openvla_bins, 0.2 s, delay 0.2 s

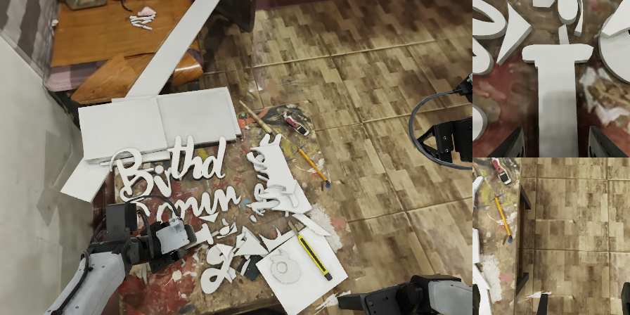R 385 -38 550, -12 -5 99, 97 -22 11, 98. L -138 214 759, 54 11 83, 40 84 -37, 46. Camera 803, 0 -43 -90

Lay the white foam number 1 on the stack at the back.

128 128 128 128 128 128 255 128 127 128 128 128 128 119
